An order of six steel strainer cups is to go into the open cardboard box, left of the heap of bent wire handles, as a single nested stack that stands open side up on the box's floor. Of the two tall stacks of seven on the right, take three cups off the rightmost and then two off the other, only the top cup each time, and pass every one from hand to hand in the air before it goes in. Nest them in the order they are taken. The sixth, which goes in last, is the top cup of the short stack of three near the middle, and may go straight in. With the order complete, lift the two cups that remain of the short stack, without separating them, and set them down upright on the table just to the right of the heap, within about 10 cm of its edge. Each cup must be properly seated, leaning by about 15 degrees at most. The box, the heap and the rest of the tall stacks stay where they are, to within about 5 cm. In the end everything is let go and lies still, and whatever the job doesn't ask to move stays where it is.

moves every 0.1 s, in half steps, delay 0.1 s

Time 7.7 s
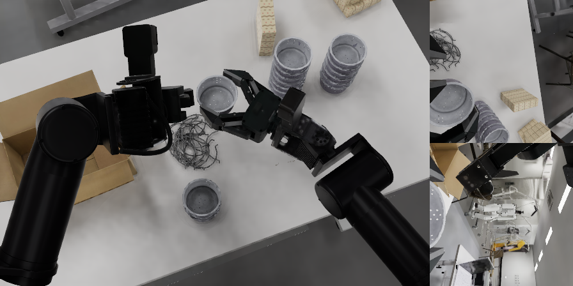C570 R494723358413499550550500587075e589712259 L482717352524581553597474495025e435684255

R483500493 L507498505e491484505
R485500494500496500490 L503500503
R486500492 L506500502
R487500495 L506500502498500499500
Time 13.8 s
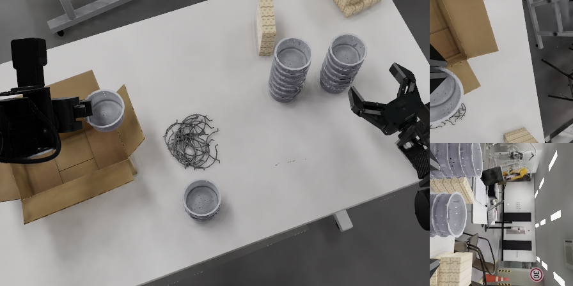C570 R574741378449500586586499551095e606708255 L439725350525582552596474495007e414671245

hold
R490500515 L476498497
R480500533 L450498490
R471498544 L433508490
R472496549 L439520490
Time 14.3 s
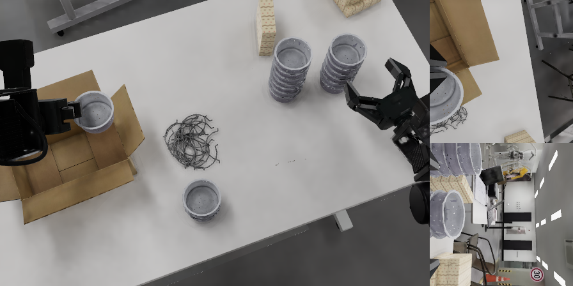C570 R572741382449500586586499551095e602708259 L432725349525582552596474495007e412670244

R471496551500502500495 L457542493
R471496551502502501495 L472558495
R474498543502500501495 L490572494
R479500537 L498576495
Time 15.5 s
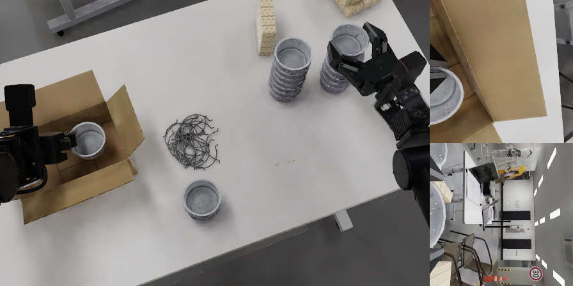C570 R562730395450500587587500550077e599705266 L424761348525582552596474495007e419680245

R454466470500494500490 L503538497
R452480470500488500490 L506534500
R449496471498486499490 L504518502501500498518
R449498471501486498490 L503508497500500500518
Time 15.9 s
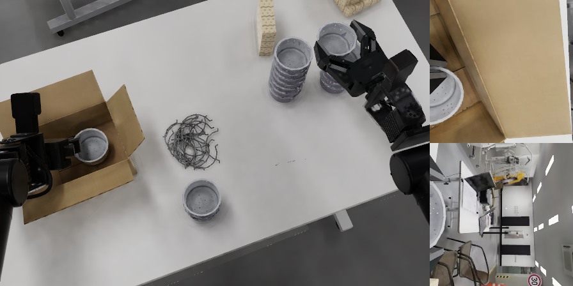C570 R553723390446499584584500554077e603706262 L424768348525582552596474495008e423682247

R447504470501488498490 L503472499500500500514
R449504471500488500490 L504442500
R467504480498492499490 L504450506
R474504485498494499490 L512450507
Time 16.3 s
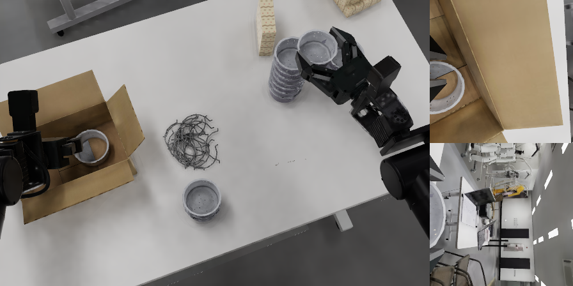C570 R543722385439499579579499561077e603707260 L423763347525582551596474495023e420681245

R473504482500494500490 L521440502
R465506479500492500490 L523424507
R476504486 L516446509
R476502486498494499490 L517448507
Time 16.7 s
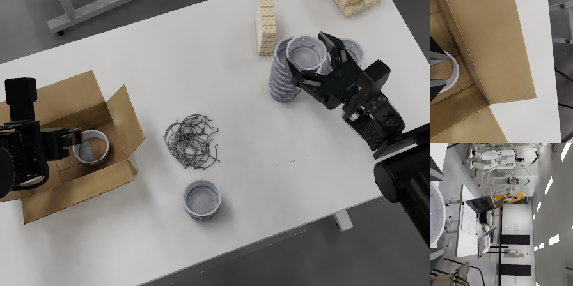C570 R538723382436499576576500564077e602707260 L427752347525582551596474495023e416679243

R471502482498494499490 L521440502
R465502479500492500490 L524422510
R477506487 L514446508
R476504486500494500490 L517448507
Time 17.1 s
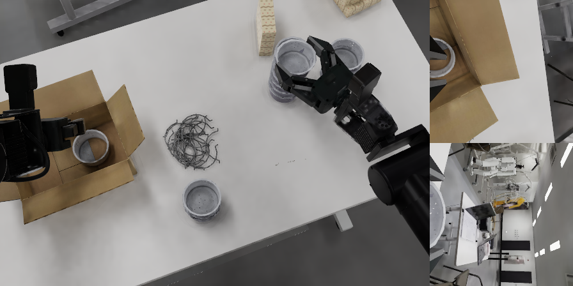C570 R532723379432499574574500568077e601708260 L430740348525582551596474495023e414676243

R472502484500492500490 L525440502
R464500481500492500490 L533424509e505496509
R475498488 L523450507e506500507
R472498484500494500490 L537458509
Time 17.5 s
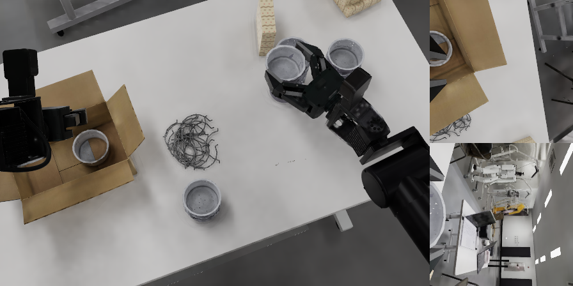C570 R527723376429499571571500571077e600708259 L434729348524582551597475495023e414675244

R463500481501490498490 L546460504
R464500481501492498490 L547458506
R461500480500492500490 L549466507
R452500474500490500490 L560472507
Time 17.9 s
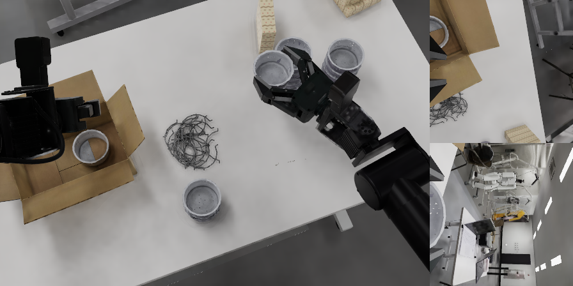C570 R521723373426499567567499574077e599709260 L442722349524582551597474496023e417675246

R445500471498488499490 L575480507
R445498471500486500490 L573490506
R445498471500486500490 L575494507e522510515
R446500474500488500490 L575494507e523508513
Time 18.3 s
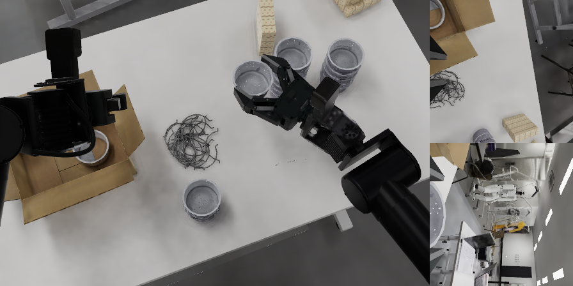C570 R510723367420499560560500580077e597709260 L455718350524582552596474495023e422677250

R447500472500488500490e477508499 L573498506
R447500472500488500490 L578496506
R469498485500494500490 L549500501
R473498487500494500490 L543500500
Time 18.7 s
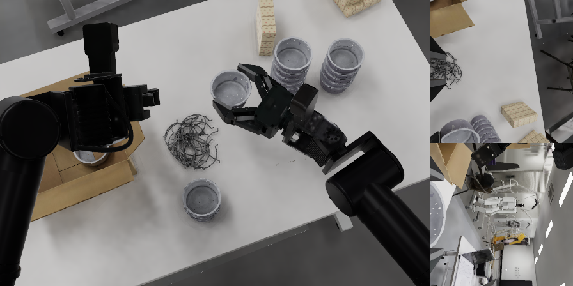C570 R500723362416499554554500584077e593711260 L469717352525582552596474495023e427679253

R468500483500492500490 L542500504
R464502481500492500490 L551500501
R480502490 L530500499
R484500491500496500490 L526500500
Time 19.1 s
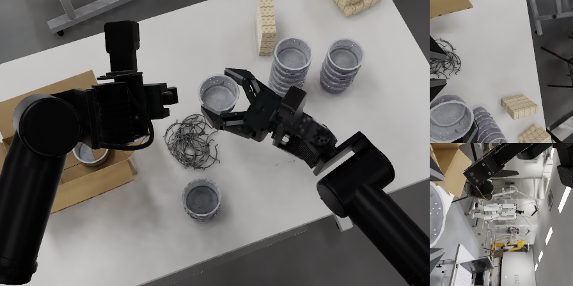C570 R495723359413499550550500587077e591711261 L476717353525582552596474495023e431680255

R484500491 L525500502
R482502491500496500490 L528502501
R486502492 L522502500
R488500493501496498490 L518502499
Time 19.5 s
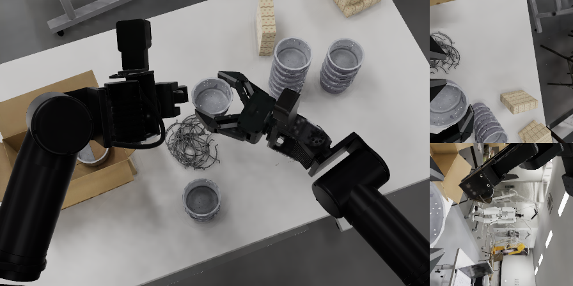C570 R492723358412499548548500588077e590711261 L480717353525582552596474495023e433680256

R488500493e504494510 L518502499
R487500495 L520502499e497494503
R490500494500498500490 L520502499e497492503
R495500496 L508500501
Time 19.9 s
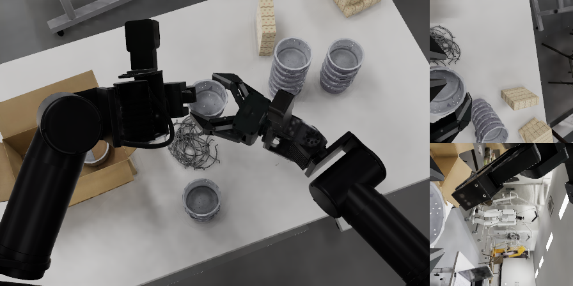C570 R490723356412499547547499588077e590710262 L483717353525582552596473495023e433680257

L504498500
L504498500
L504498500
L504498500
L504498500
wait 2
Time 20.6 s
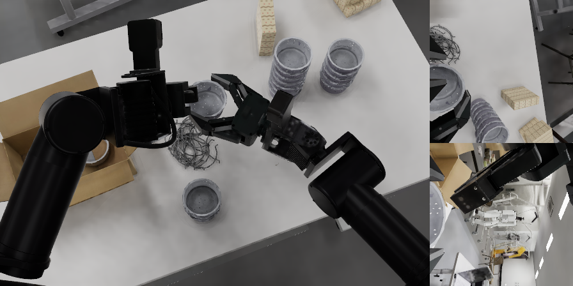C570 R489723356411499546546500589077e590710262 L484717353525582552596474495023e433680257

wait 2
L499522502
L498542506
L499550508
L504542512
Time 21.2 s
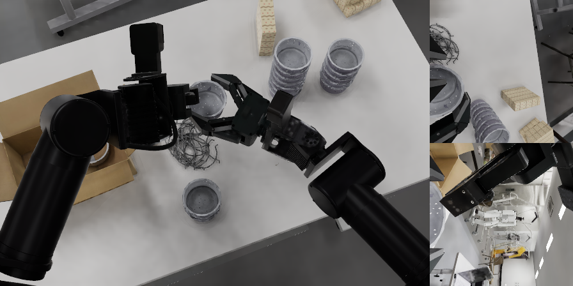C570 R489723356411499546546500589077e590710262 L484721354525581552596474494023e434681257

L503524508500500500477
L499510502500500500477
L496504500499500502487
L496504500499500502493
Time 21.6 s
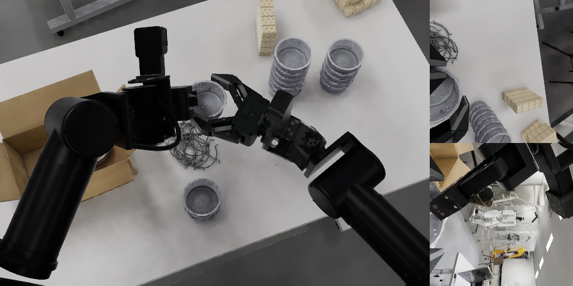C570 R489723356411499546546500589077e590710262 L485725356526581552596473494008e435681257

L496504500499500502493
L496504500500498500493
R501500498500500500519 L497502501
R503500497500500500519
R527500487500500500515 L485500500
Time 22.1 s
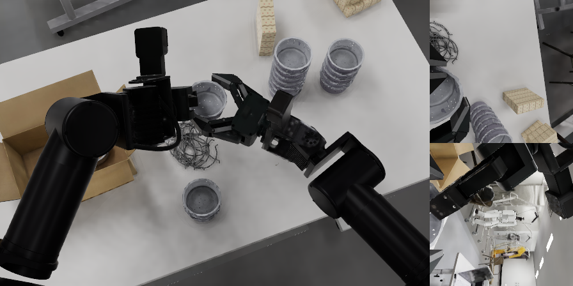C570 R489723356411499546546500589085e591710262 L485726356525582552596474494007e435681257

R550506477498500499505 L477498497e478490495
R566512481 L469498496e475488492
R568514487499502497500 L469494496
R572518503498510495500 L469494496
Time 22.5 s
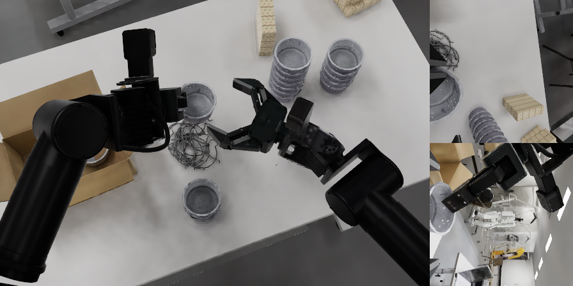C570 R498723352411499546546500589095e597710258 L480726355525582552596474495007e432680256

R570520513498514495500 L467494495
R568524519495514496500 L467492497
R566524523495514496500 L466492499
R567524525497516497500 L466492499
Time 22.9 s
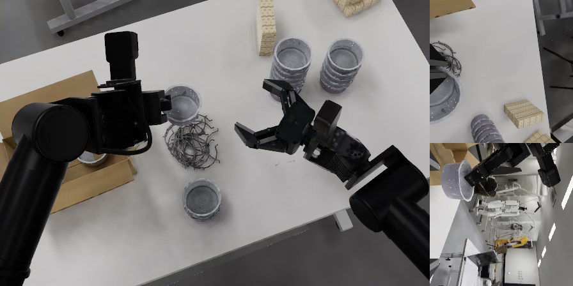C570 R512726355415502553553500585095e604709254 L473726354525582552596474495007e428679254

R569524526497516497500 L467492497
R570528524496514494500 L467492497
R569524526496514494500 L467492497
R569524526495516496500 L466492499
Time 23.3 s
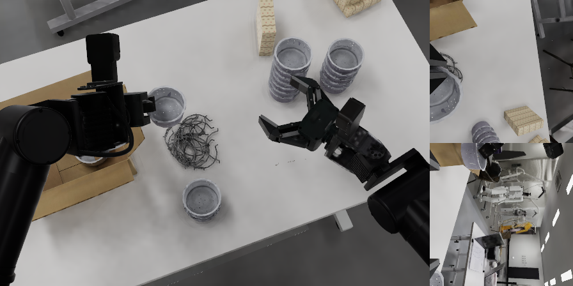C570 R525729360421505561562501579095e608708252 L466726353525582552596474495007e424678252

R570524524495516496500 L466492499
R570526524495514496500 L465492496
R569524526498514495500 L463494496
R569524526498514495500 L464492498
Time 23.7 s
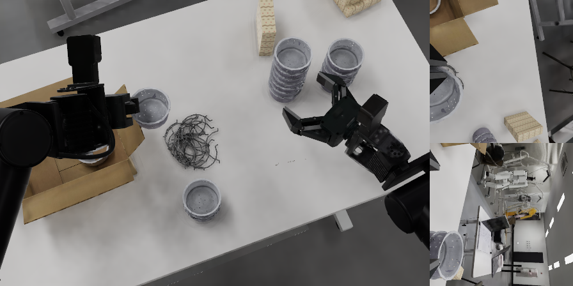C570 R538733365428508569569501572095e611706251 L458726352525582552596474495007e421676250

R570524524495514496500 L466492499
R570524524495516496500 L464494498
R570524524495516496500 L465496496
R570524524495514496500 L465496496
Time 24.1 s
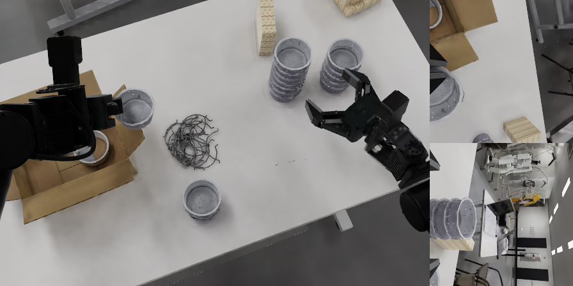C570 R550737370435511576576501565095e613705251 L451726351525582552596473495007e418674248

R572524525496514494500 L465496496
R543516515497510497500 L479496498
R537510515499508497500 L484496498
R543512517499510497500 L482498497
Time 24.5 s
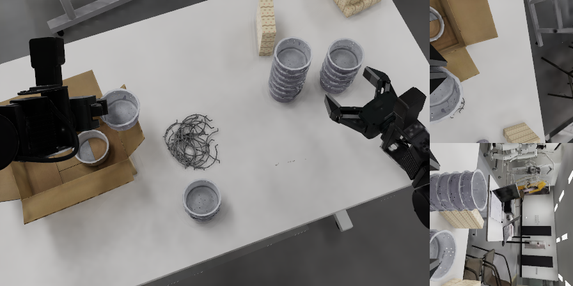C570 R561740374442514580581500559095e614705251 L445726351525582552596474495007e416673247

R544512518499510497500 L477498497
R526506511 L487496499
R522506509498504499500 L492496499
R524506510498506499500 L490496498
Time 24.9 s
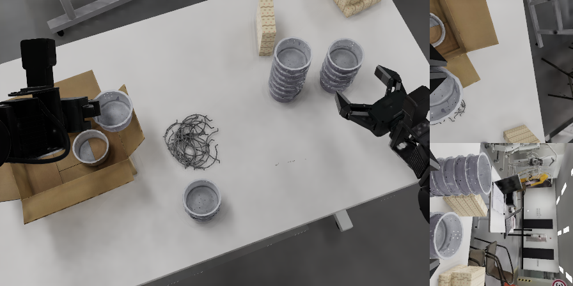C570 R567742376446515583583500555095e614705251 L442725350525582552596474495007e414672246

R526506511499506497500 L490498498
R520506508 L491498501
R520506508498504499500 L494498500
R520504508 L492496499
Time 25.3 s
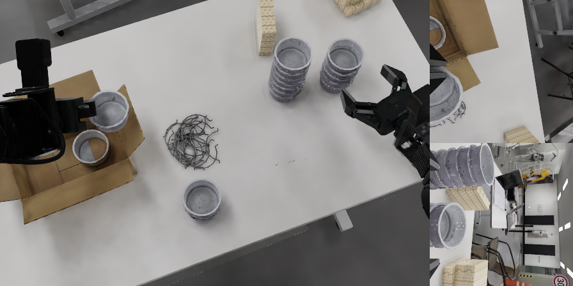C570 R570743378448516584585500553095e613704252 L440726350525582552596474495007e414672245

R519504508499504497500 L494496500
R519504508 L494496500
R514504503 L496498498
R510502502
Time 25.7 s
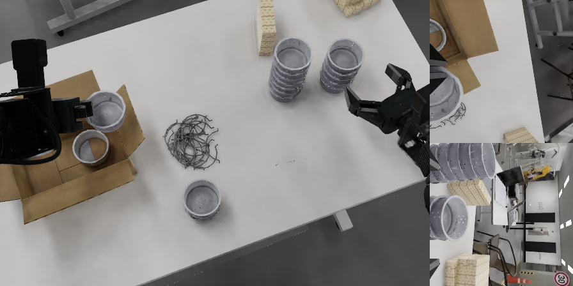C570 R573744378449517585586500551095e614704252 L439725350525582552596474495007e413671245

R506500502
R506502502
R506502502
R504500502
hold
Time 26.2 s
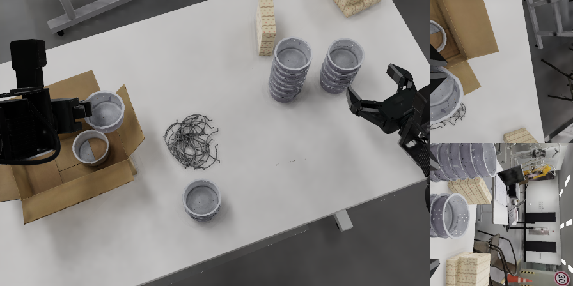C570 R574744379450517585586500551095e613704253 L438725350525582552596474495007e413671245

hold
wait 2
R491504516 L476500497
R482508534 L448500494
R471508544 L429510493
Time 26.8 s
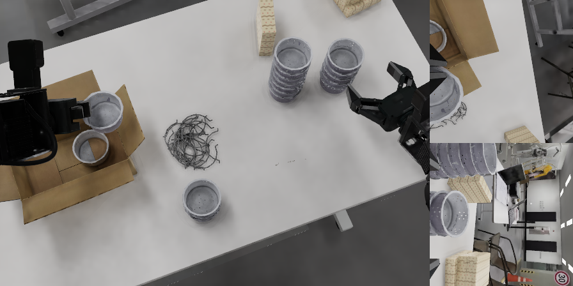C570 R573745381450517585586499551095e612704255 L436725349526581552596473494007e412670244

R470506548 L432520492
R469506550501500503496 L449544492
R469506550 L465560496
R473504541500502500495 L487574495
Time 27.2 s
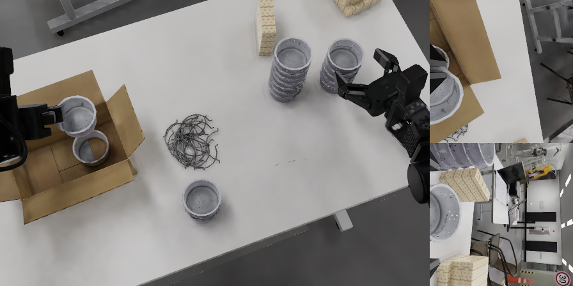C570 R568747390450517585586499551093e603705264 L424730348525581553596474494007e410669242

R477502536 L496580494
R485502520500500500474 L502580496
R493498506501498503475 L500580496
R498476499501498503483 L500578496
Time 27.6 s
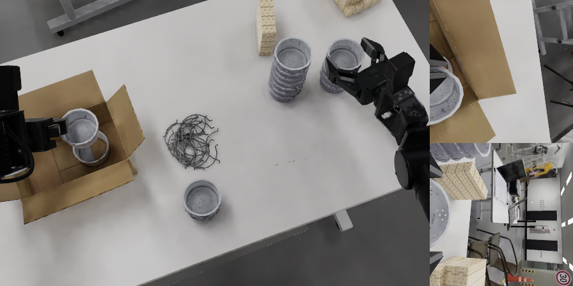C570 R565748396450517585586499551080e598703270 L423745348525581553596474494007e413674243

R498458499500500500490 L500578496
R498436499500500500490 L500564496
R497432497500500500490 L500548496
R497446497 L499530497
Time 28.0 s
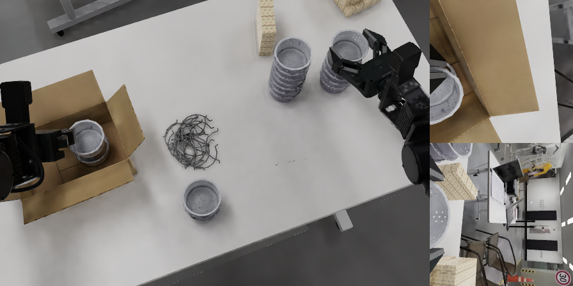C570 R564738396451517585587500550076e603703267 L423757348525581552596474494007e417678245

R487450490 L502528496
R478446485499496502490 L501530498
R479450487 L502526496
R469474481500492500490 L499514497497500501518
